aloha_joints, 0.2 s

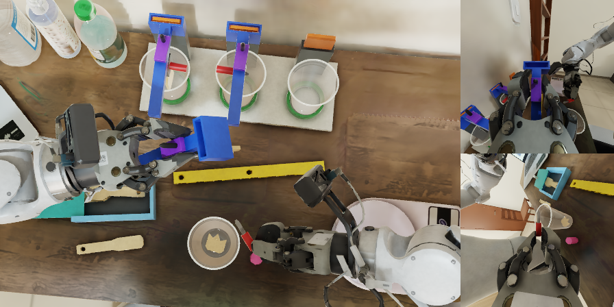R joints -68 -28 38 -116 12 -14 39, 239 -41 152, -3 92 -39, 44 -33 -83, 9. L joints 77 -36 -52 -108 55 -33 28, 347 73 290, 31 -93 17, -95 -32 0, 19. Camera 227 -1 1007, 16 2 -99, 14 -99 0
[1.338, -0.631, -0.912, -1.885, 0.959, -0.575, 0.491, 0.16, -1.187, -0.494, 0.660, -2.025, 0.205, -0.242, 0.686, 0.08]

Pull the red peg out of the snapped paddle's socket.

[1.337, -0.631, -0.912, -1.884, 0.959, -0.575, 0.491, 0.00, -1.127, -0.510, 0.649, -2.018, 0.084, -0.230, 0.742, 0.00]
